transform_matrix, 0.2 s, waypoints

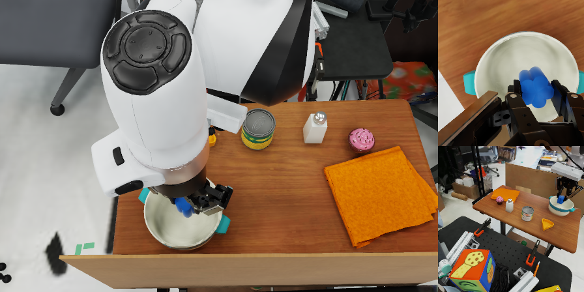R 669 -120 91, 1 1 -100, 37 93 1, 37. Camera 853 -56 645, -46 -2 -89, -2 100 -2
matrix: -0.929 0.370 0.014 0.669 0.370 0.929 0.009 -0.120 -0.010 0.014 -1.000 0.091; gripper: 0.037

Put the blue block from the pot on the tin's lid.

matrix: -0.949 0.314 -0.003 0.639 0.314 0.949 0.000 -0.106 0.003 -0.001 -1.000 0.114; gripper: 0.000
